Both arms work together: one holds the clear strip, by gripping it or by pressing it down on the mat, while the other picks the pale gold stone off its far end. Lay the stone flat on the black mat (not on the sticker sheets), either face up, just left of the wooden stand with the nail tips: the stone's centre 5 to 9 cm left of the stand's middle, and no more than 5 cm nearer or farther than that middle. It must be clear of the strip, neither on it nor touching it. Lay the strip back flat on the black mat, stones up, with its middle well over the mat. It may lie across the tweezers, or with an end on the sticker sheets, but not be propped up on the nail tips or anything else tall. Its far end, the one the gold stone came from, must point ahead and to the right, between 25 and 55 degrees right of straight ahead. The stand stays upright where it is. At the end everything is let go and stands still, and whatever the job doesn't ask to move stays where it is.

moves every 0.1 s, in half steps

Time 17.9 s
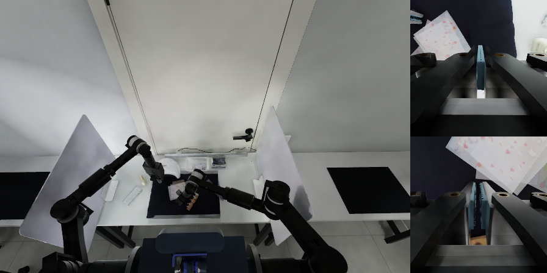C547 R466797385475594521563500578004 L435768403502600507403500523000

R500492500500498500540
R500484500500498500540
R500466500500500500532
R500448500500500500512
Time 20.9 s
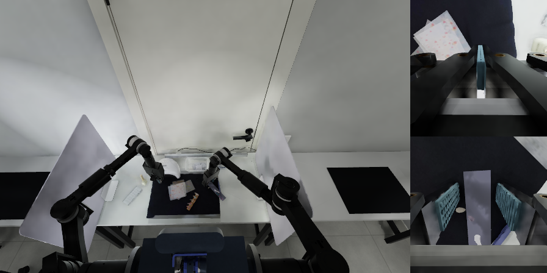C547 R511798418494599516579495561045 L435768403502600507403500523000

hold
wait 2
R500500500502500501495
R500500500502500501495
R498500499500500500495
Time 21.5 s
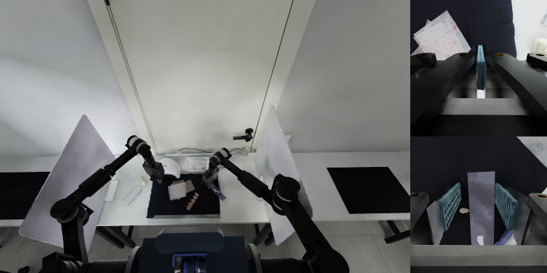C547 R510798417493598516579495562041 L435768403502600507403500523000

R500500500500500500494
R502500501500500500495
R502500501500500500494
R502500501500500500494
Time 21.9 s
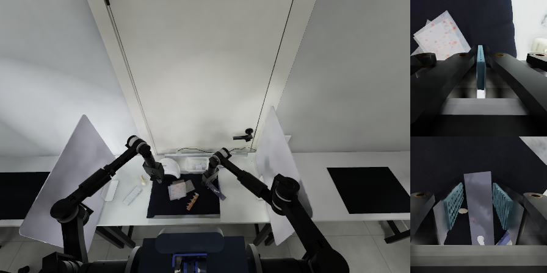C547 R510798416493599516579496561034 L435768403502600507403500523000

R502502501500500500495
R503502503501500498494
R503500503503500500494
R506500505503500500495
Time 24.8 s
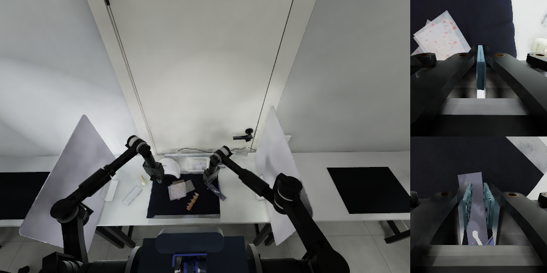C547 R511795417494599516579495561014 L435768403502600507403500523000

R502500501500500500507
hold
R498498499497496500532
R495498496496490499534
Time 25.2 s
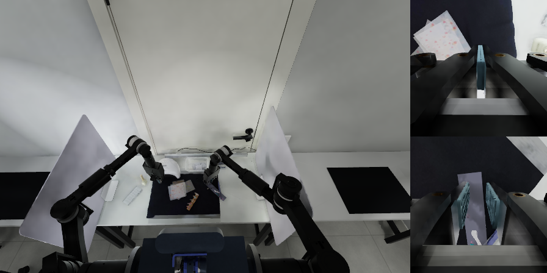C547 R511795417494599515578496563029 L435768403502600507403500523000

R495498496494488498525
R494498495493486499507
R493508497496492499500
R498518499
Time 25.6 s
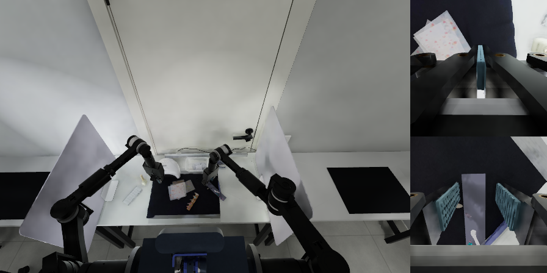C547 R510795417494599511573497568044 L435768403502600507403500523000

R498512499
hold
hold
hold
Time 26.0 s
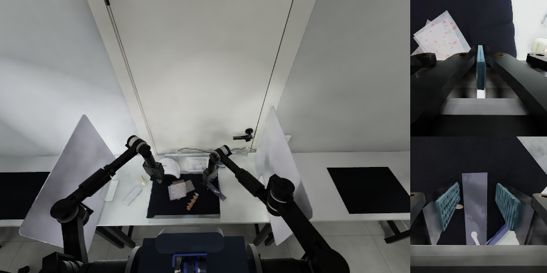C547 R510796417494599511573497568044 L435768403502600507403500523000

hold
hold
hold
R498502496499498502495
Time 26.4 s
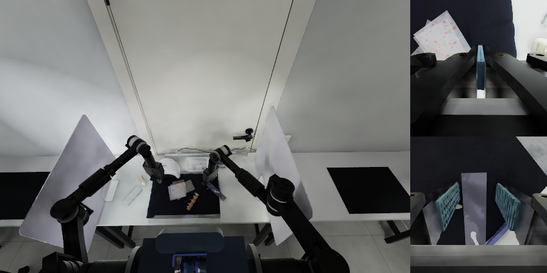C547 R510796417494599511573497568044 L435768403502600507403500523000

R495506493499498502495
R495508496
R498508499
R502508501
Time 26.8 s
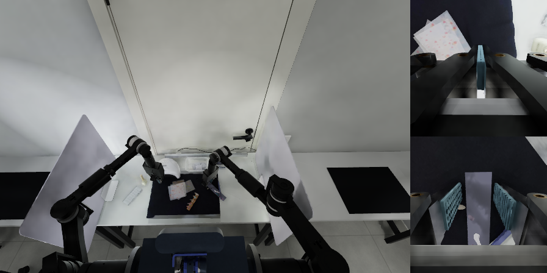C547 R510798416493599510572498569039 L435768403502600507403500523000

R500506500
hold
hold
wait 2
R500502500500500500495
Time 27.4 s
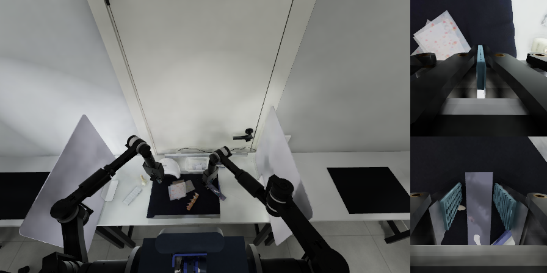C547 R510798416493599510572498569039 L435768403502600507403500523000

R500502500500500500495
R500500500500500500495
R500502500500500500495
R500502500500500500495
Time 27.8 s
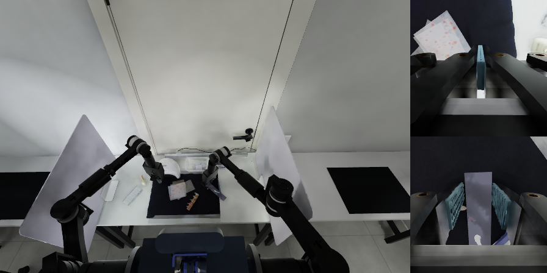C547 R509798415493599510572498569033 L435768403502600507403500523000

R502500501500500500495
R500500503500500500495
R499502502500502500495
R500502500500502500495
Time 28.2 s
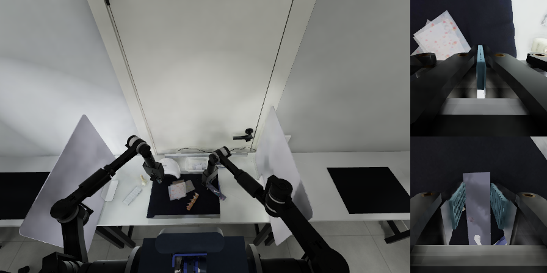C547 R509798415493599510572498569029 L435768403502600507403500523000

R500500500500500500495
R500500500500500500495
R500500500500500500495
R500502500500500500508
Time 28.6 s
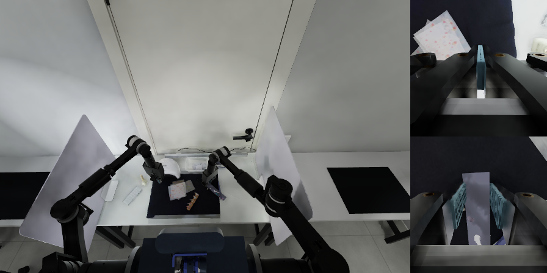C547 R509798415493599510572498569028 L435768403502600507403500523000

hold
R500498500
R500494500
R502490501
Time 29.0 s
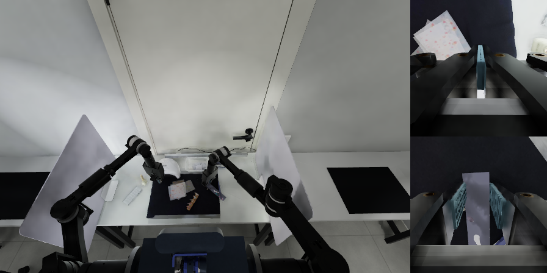C547 R509798415493599510572498570028 L435768403502600507403500523000

R502486501
R500486500
R500486500
R500492500
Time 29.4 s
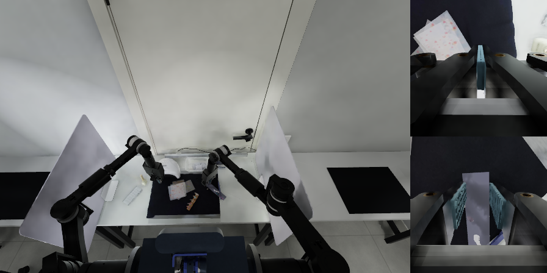C547 R509795415493599510572498569027 L435768403502600507403500523000

hold
hold
hold
R501500498500504500500
R503500497500508500500
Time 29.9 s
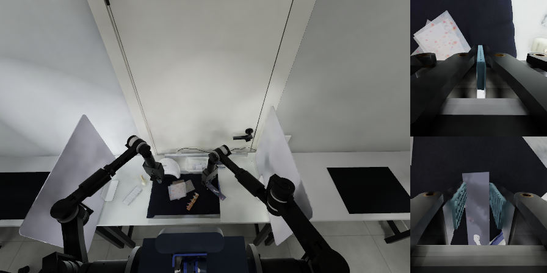C547 R509795415493599510573498568027 L435768403502600507403500523000

R505500494500518500500
R506500489500528500500
R510500485500538500500
R511500483498546499500
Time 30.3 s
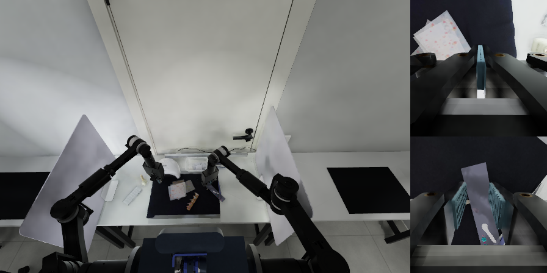C547 R510795412496599511588498547026 L435768403502600507403500523000

R500500500500500500500
R500500500500500500500
R504500495500518500500
hold
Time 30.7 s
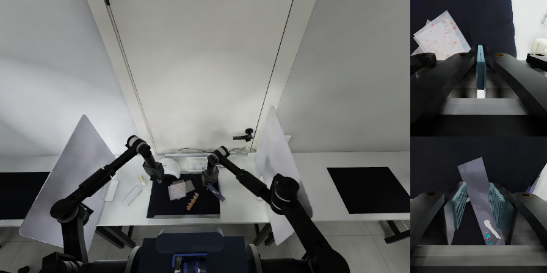C547 R511795412497599511590498543026 L435768403502600507403500523000

hold
hold
hold
R499500502500496500519
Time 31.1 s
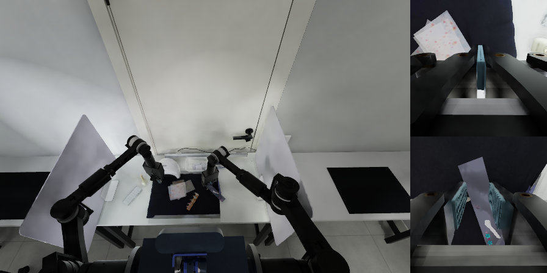C547 R511795412497599511590498544029 L435768403502600507403500523000

R499500504500490500519
R498500506500484500514
R495500506501478498500
R494498508501478498500
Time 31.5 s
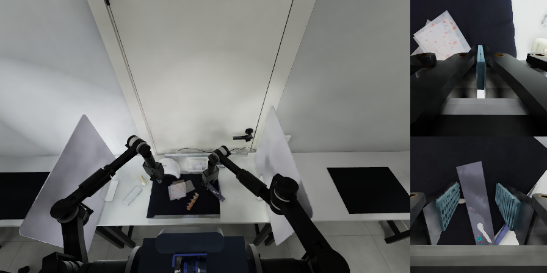C547 R511795413496599511584497555044 L435768403502600507403500523000

R494498508500478500500
R495504506500480500500
R495510506501482498500
R496514502501490498500
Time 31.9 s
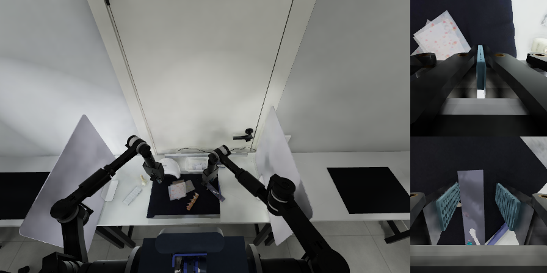C547 R510796415495599511575496566044 L435768403502600507403500523000

R497518500
R500514500
R498510499
R500506500
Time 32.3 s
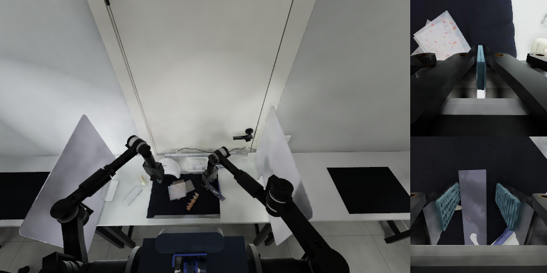C547 R510798415495599511575496566044 L435768403502600507403500523000

hold
hold
hold
hold
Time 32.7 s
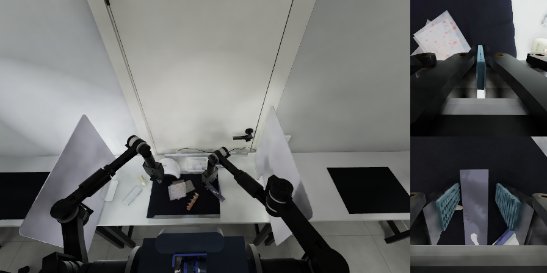C547 R510799415495599511575496566044 L435768403502600507403500523000

R497500497
R494500498
hold
hold
hold
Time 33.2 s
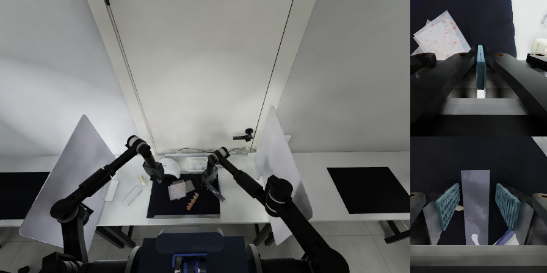C547 R509799415495599511575496566044 L435768403502600507403500523000

hold
R500500500500500500495
R500500500500500500495
R500500500500500500495
R500500500500500500494
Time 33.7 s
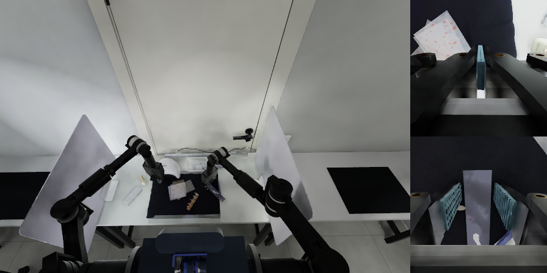C547 R509798415495599511575496566039 L435768403502600507403500523000

R500500500500500500495
R500500500500500500494
R502500501500500500494
R500500500500500500495
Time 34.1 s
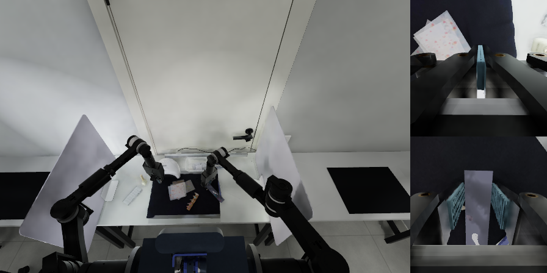C547 R508798414495599511574497567031 L435768403502600507403500523000

R499500502500500500494
R500502503500500500494
R500502500500500500495
R500500500500500500495
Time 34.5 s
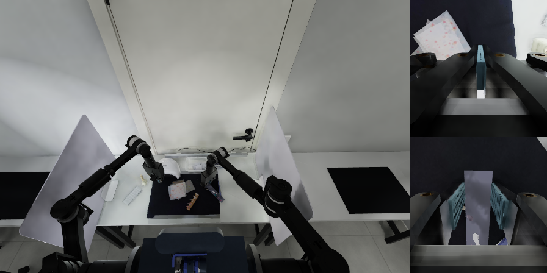C547 R508798414495599510574497567030 L435768403502600507403500523000

R502500501502500501507
hold
R503500503
hold
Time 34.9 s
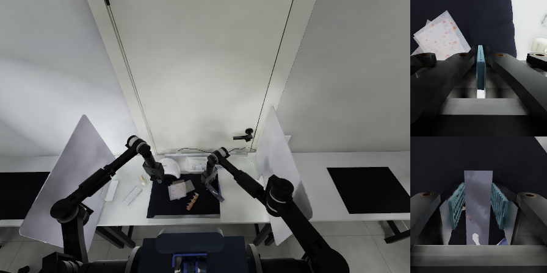C547 R508798414494599511574497567030 L435768403502600507403500523000

hold
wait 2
R500496500
R502490501
R500482500500504500500
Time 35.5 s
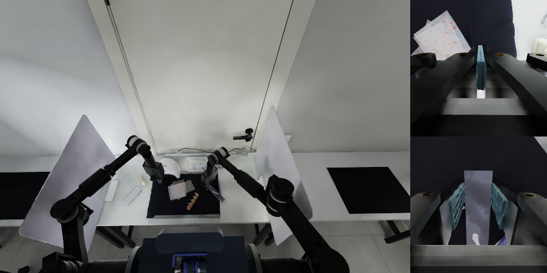C547 R508798414495599511574497567030 L435768403502600507403500523000

R501474498500508500500
R505482491500520500500
R507494488500532500500
R511500486500538500500
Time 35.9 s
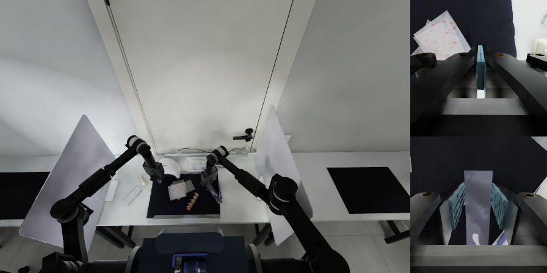C547 R509794413496599512584497554030 L435768403502600507403500523000

R511500483500544500500
R511500483500544500500
R509500482500544500500
R511500480500544500500
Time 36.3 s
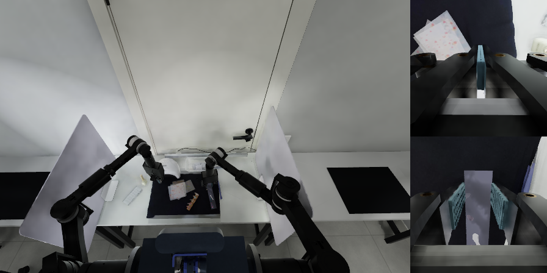C547 R511794409501599513599497517030 L435768403502600507403500523000

R511500480500542500500
R511500480500544500500
R509498482501544498500
R509500482501544498500
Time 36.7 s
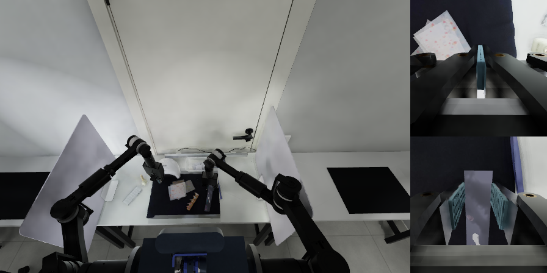C547 R514794405505599512599496485030 L435768403502600507403500523000

R509500482500544500500
R511500480500542500500
R509500482500544500500
R508500483500538500500
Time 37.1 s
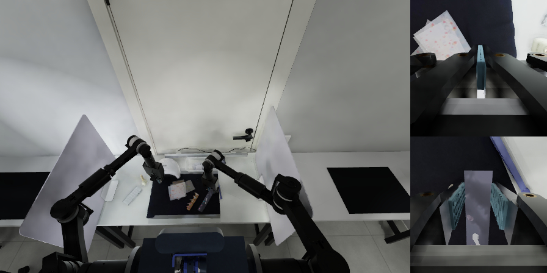C547 R516794401509599510588497452030 L435768403502600507403500523000

R507500485500532500500
R505510491500520500500
R502520494500510500500
R503518497
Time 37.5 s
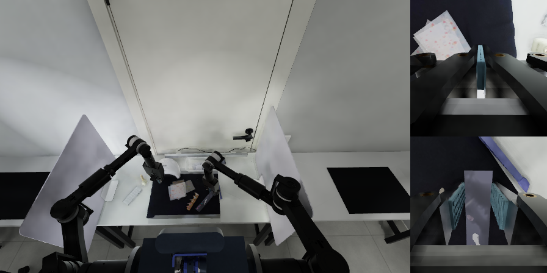C547 R517797399511599508578496437030 L435768403502600507403500523000

R501512498
R500504500
hold
hold
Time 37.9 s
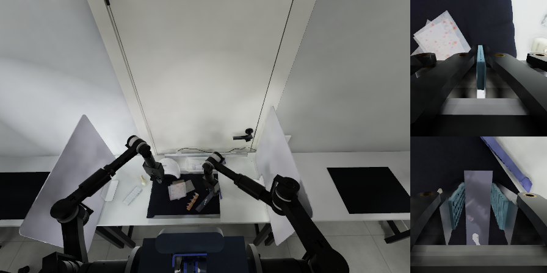C547 R518798399511599508578496437030 L435768403502600507403500523000

hold
R500500500500500500514
R500500500500500500511
R501500498500500500508
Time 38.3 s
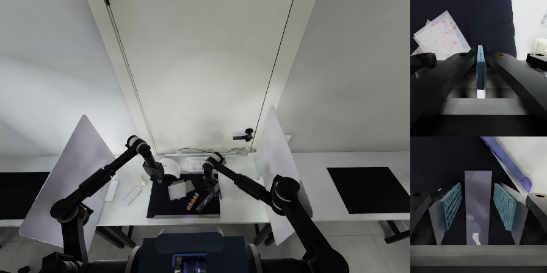C547 R518798399511599508578496437039 L435768403502600507403500523000

hold
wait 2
R498496499
R500492500
R499478502
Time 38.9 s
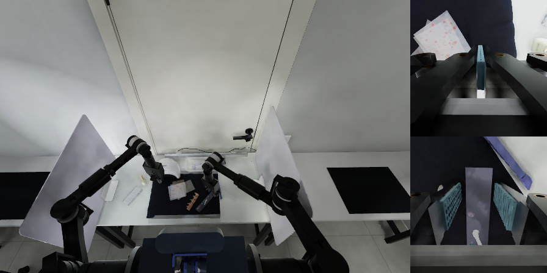C547 R517797399511599508578496438040 L435768403502600507403500523000

R499466502
R484472520504486501500
R469482539507474501500
R466496542507476501500
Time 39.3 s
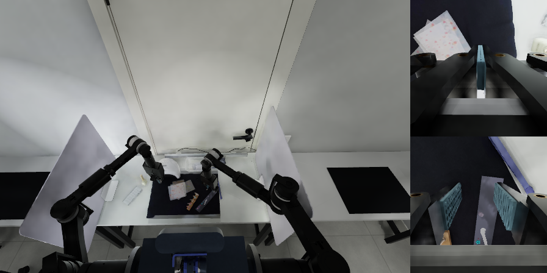C547 R514792403510599511584498445040 L435768403502600507403500523000

R463506539507476501500
R478516521504486501500
R495522503
R500514500
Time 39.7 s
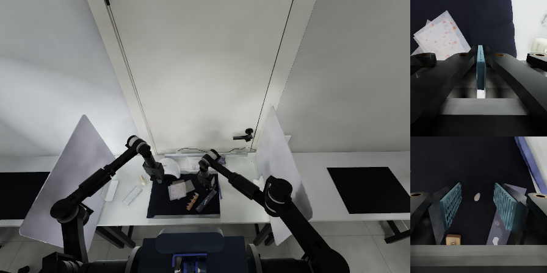C547 R509795408508599515589500455040 L435768403502600507403500523000

hold
hold
hold
R498500499500504500478
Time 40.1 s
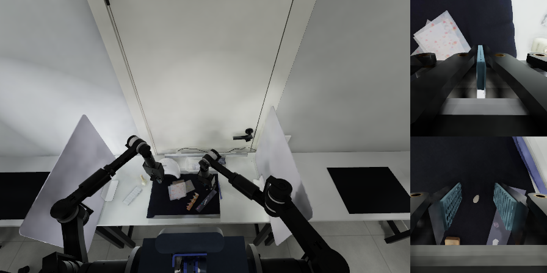C547 R510795409508599515589500454040 L435768403502600507403500523000

R498502499500508500478
R497504497500512500485
R497504497502514501500
R497508497502510501500
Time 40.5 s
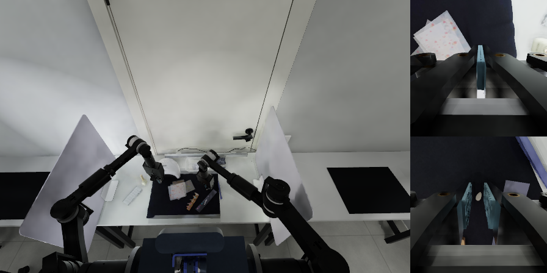C547 R508796408508598515585501448015 L435768403502600507403500523000

R500512497500508500500
R500510497
R498506499
R498506499
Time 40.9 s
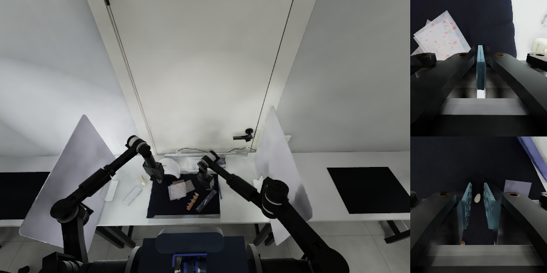C547 R509798408509598515584501445015 L435768403502600507403500523000

R500506500
hold
hold
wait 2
R500500500500502500494
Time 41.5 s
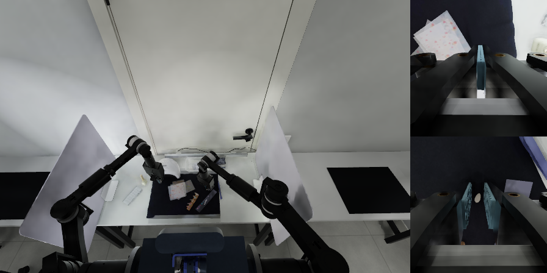C547 R509798408509598515583501445015 L435768403502600507403500523000

R500500500500502500494
R500500500500500500495
hold
hold
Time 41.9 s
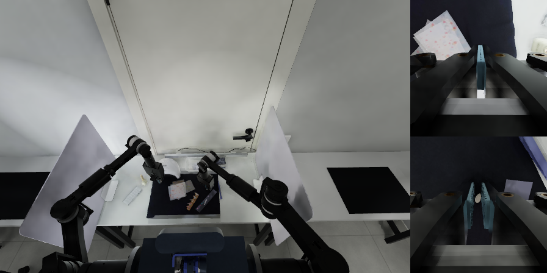C547 R509798408509598515583501445009 L435768403502600507403500523000

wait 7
R500498500
R500496500
R500496500
R500496500
R500496500
R500492500
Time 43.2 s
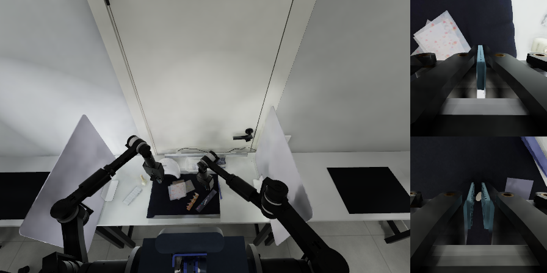C547 R508798408509598515584501445009 L435768403502600507403500523000

R500488500
R498492499
hold
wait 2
R503504500500500500506
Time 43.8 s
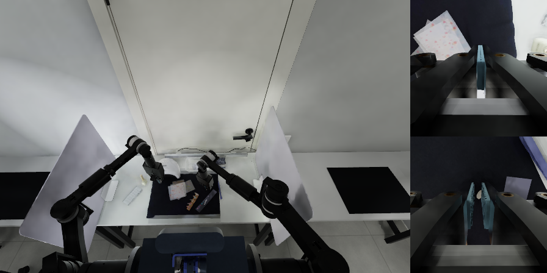C547 R508796407509598515584501445009 L435768403502600507403500523000

R502510501500500500506
R500510500500500500505
R498508499
R500506500
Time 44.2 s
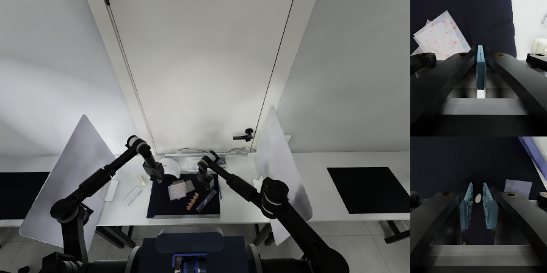C547 R509798408509598515583501444012 L435768403502600507403500523000

R500504500
hold
hold
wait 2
R500500500500500500495
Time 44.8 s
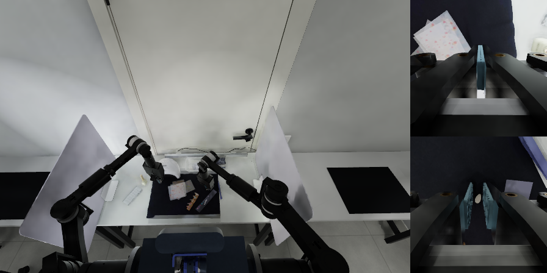C547 R509798408509598515583501444012 L435768403502600507403500523000

R500500500500500500495
hold
hold
hold
